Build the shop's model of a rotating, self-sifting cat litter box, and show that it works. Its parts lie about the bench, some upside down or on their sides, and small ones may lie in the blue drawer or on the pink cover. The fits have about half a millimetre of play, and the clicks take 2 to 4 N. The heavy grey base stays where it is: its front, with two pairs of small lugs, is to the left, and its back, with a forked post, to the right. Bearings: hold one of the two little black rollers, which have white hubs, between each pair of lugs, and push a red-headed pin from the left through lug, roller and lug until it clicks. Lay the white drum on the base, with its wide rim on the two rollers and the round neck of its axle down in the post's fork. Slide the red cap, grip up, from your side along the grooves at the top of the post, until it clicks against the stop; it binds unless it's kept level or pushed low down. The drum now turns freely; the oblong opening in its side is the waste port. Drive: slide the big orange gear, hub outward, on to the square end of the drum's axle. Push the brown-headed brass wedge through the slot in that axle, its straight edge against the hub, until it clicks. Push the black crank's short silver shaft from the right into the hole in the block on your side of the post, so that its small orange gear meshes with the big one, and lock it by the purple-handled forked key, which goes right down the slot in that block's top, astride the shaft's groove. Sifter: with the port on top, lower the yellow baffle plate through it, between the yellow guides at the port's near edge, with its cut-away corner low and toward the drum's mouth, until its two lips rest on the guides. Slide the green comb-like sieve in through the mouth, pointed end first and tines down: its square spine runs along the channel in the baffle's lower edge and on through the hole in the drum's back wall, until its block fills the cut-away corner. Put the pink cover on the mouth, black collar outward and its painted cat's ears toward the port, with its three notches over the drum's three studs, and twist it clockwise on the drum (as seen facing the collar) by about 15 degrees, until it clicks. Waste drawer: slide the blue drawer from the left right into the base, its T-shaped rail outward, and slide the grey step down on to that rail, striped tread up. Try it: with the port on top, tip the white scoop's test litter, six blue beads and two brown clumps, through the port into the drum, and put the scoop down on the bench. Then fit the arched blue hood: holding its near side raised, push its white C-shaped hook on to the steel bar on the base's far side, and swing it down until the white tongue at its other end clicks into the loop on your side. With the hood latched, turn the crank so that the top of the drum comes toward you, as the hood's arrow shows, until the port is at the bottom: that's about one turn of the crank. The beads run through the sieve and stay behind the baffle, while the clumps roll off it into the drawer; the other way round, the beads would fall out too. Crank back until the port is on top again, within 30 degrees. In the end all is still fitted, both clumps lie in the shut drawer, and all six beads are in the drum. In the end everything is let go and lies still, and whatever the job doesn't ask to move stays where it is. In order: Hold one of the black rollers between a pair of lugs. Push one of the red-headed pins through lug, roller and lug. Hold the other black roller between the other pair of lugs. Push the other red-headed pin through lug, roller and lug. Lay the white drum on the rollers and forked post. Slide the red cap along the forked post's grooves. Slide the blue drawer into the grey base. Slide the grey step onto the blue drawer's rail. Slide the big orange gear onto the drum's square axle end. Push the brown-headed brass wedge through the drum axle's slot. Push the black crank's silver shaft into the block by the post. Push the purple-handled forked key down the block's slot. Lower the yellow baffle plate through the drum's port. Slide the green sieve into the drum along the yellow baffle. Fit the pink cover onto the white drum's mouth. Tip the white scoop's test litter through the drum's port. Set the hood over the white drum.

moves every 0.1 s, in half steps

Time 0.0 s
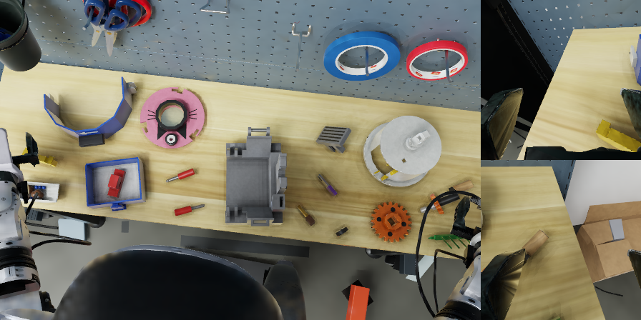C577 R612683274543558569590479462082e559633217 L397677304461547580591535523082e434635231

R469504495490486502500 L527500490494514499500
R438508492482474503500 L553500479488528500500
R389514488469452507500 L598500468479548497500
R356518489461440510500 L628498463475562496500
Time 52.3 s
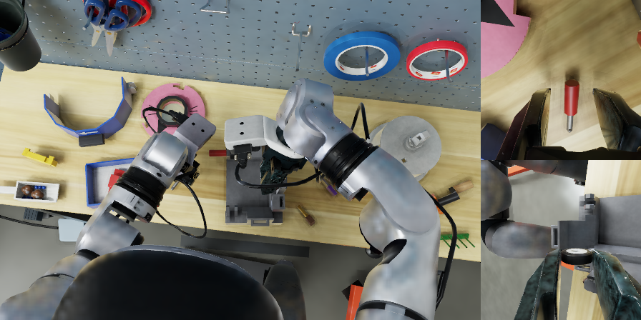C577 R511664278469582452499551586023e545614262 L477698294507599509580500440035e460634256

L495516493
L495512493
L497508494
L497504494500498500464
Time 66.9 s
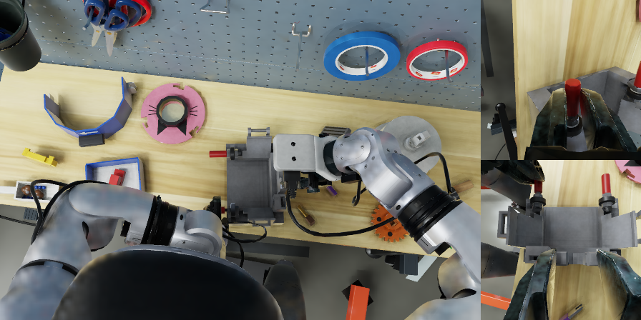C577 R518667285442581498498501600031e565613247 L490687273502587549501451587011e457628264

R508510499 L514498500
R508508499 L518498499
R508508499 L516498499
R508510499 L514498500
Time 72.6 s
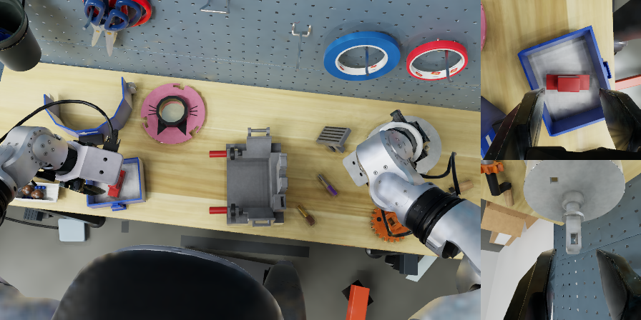C577 R573663299557576530452501587031e566608248 L445684286532595494478501402045e422614253

hold
hold
R507508503
R513516506500502500500
R517522507
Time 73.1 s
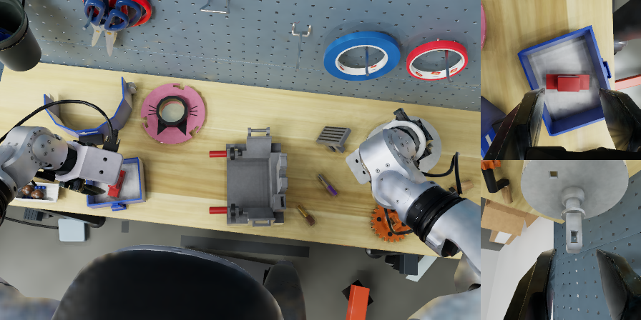C577 R575664300558576531452501588031e566608248 L445684286532595494478501402045e422614253

R517528505
R519528505
R517528505
R512522502500502502500
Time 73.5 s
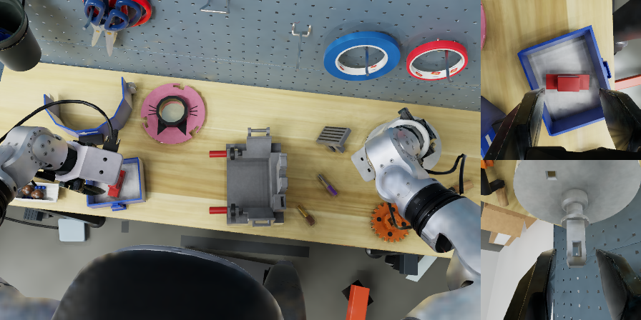C577 R578668301558576531452501588031e565610249 L445684286532595494478501402045e422614253

R511520502
R509518503
R509518503
R508518501
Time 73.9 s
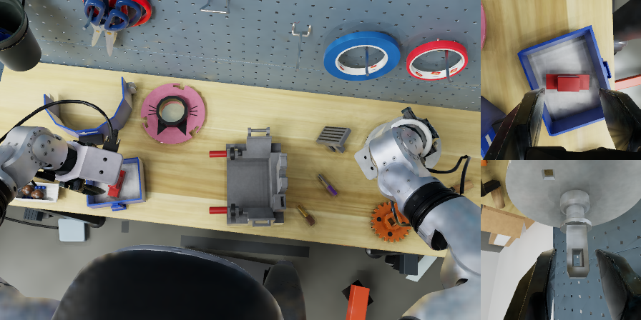C577 R580670302558575531453500588031e564612249 L445684286532595494478501402045e422614253

R504516497
R504514497
R504516499
R504514499
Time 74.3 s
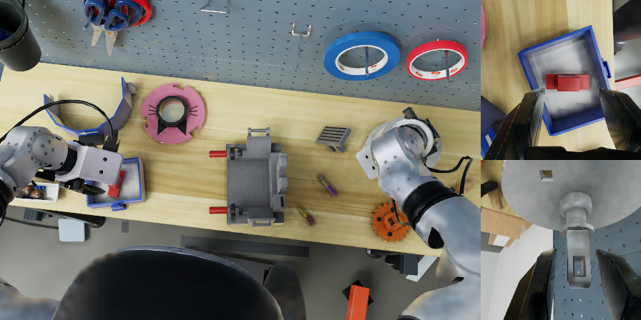C577 R581671303558576531453500588031e563612249 L445684286532595494478501402045e422614253

R502510498
R499508496498500500468
R497506494498500500468
R497506494498500500483
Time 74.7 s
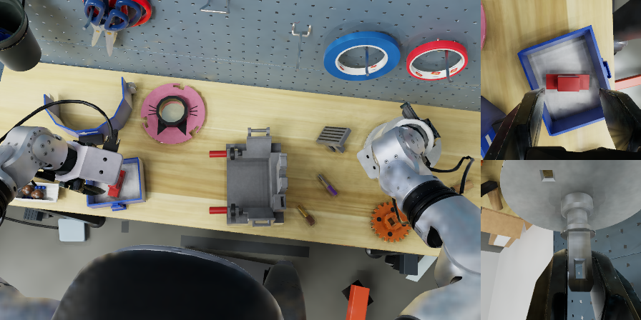C577 R582672303558575531453500588014e563613250 L445684286532595494478501402045e422614253

R497506496498500500487
R499506496498500500487
R497506496498500500487
R497506496
R497506496
R497506496
R497504496
R498504498
R498506498
R497506496
R498504498
R500490498
R502476500500500500490
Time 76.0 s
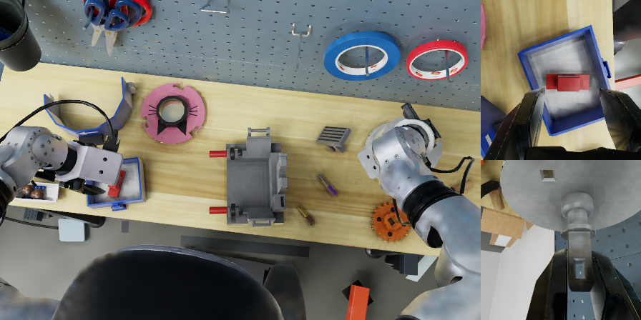C577 R582671302558576530453501588014e564612249 L445684286532595494478501402045e422614253

R480448491501506518490
R461422484505512534490
R422414468504516562490
R388418457505516582490
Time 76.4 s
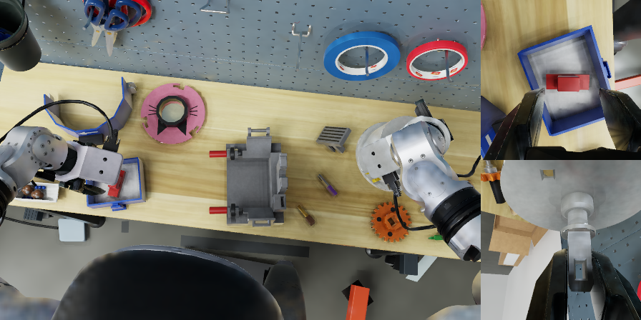C577 R576660297542587526463491592014e570603243 L445684286532595494478501402045e422614253

R375416451505518594490
R368412450504518597490
R384434458500514597490
R400454468498512598490
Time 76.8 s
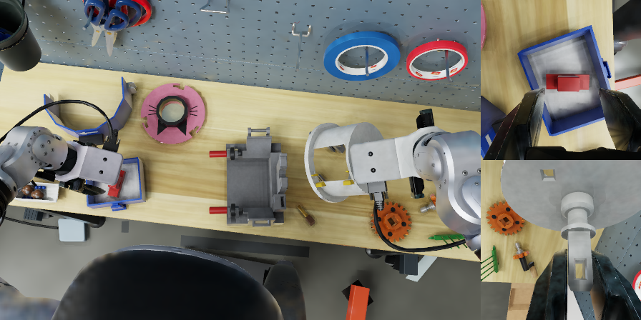C577 R557649287493597522485477596014e574595234 L445684286532595494478501402045e422614253

R410474480495506596490
R412478492495504594490
R387466500497504582490
R361450504497504571490
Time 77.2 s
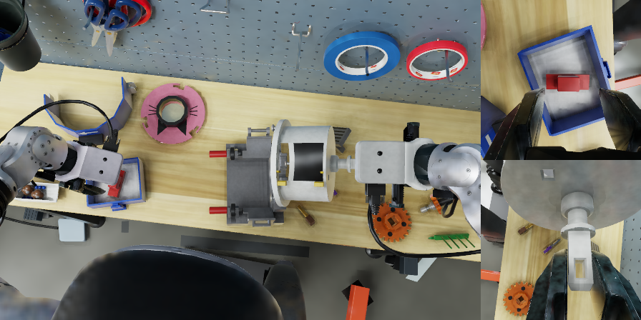C577 R540647284446582519502479598014e575597231 L445684286532595494478501402045e422614253

R365486504487498559490e489558534
R385530502476492551490e477586546
R445566509474492529490
R499582516477492508490
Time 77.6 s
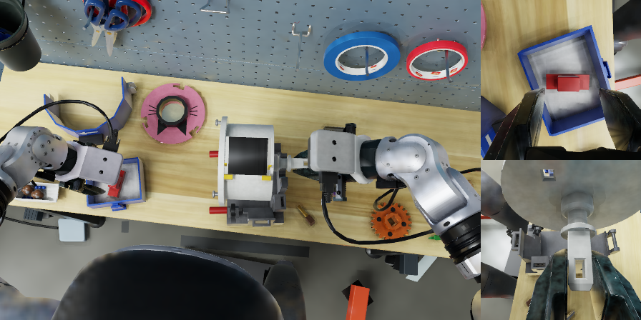C577 R522654285426566505502494600014e571609238 L445684286532595494478501402045e422614253

R518572509484492499490
R515550508490492500490
R511528506
R503520504
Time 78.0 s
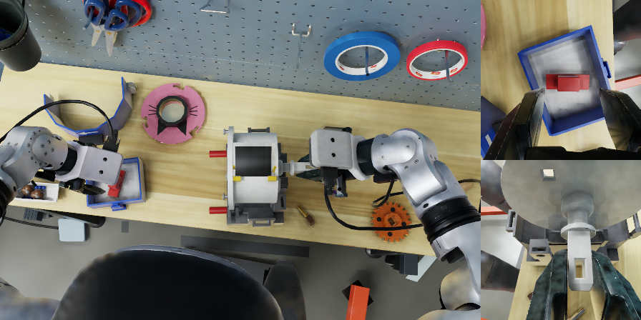C577 R524664285426567498499502600014e567616242 L445684286532595494478501402045e422614253

R501514504
R496516503
R496516503
R496516503
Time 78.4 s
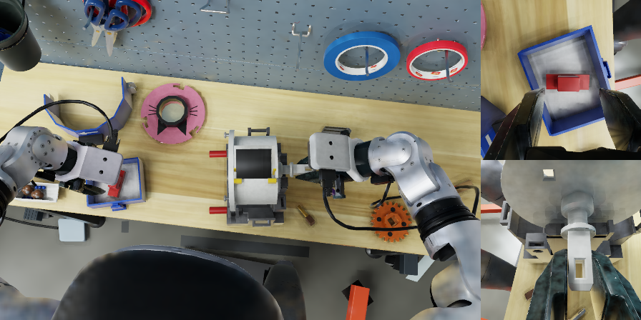C577 R524668285426567497498502600014e565618243 L445684286532595494478501402045e422614253

R498508502
R496498503
R496494501
R494492501
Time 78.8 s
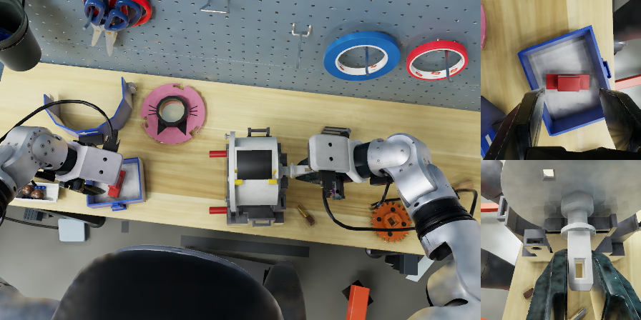C577 R524670285426568497498502600014e564618243 L445684286532595494478501402045e422614253

R494492501
R494492503
R496494503
R498494502
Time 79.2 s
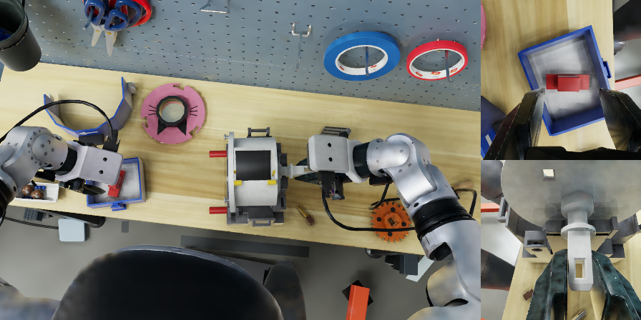C577 R524669285426567497498502600014e565618243 L445684286532595494478501402045e422614253

R498494502
R498496502
hold
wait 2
R500504502
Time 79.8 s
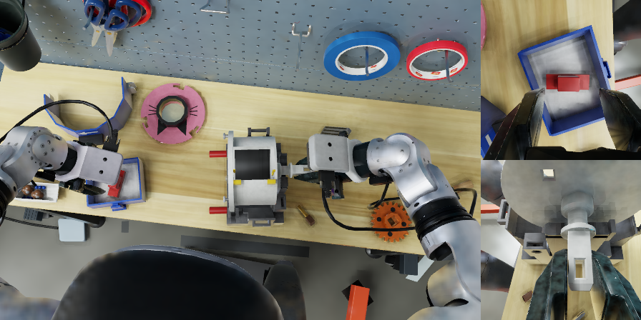C577 R524669285425567497498501600014e564618243 L445684286532595494478501402045e422614253

R500508500502500500490
R500512500
R500512498
R502518498
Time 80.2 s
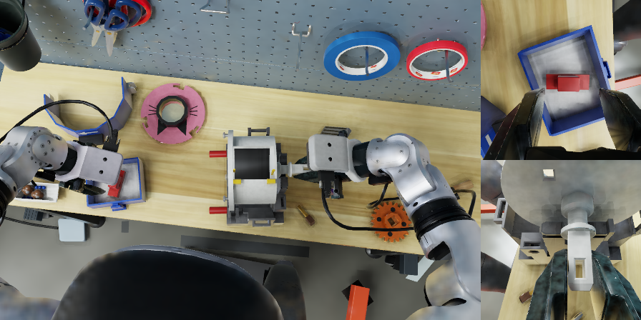C577 R524670286425566498498500600014e564619243 L445684286532595494478501402045e422614253

R501522496
R501520496
R501520496
R501522496
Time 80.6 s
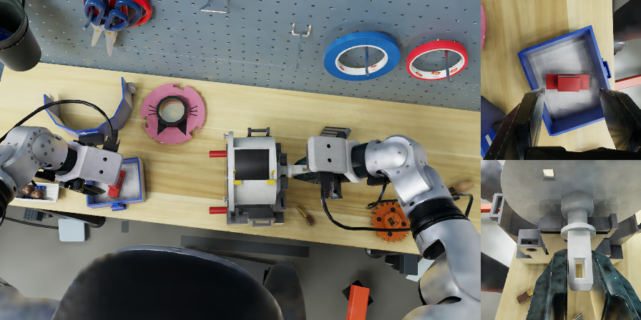C577 R524672286425566498497500600014e563620244 L445684286532595494478501402045e422614253

R501520496
R501522496
R502524498
R502520500
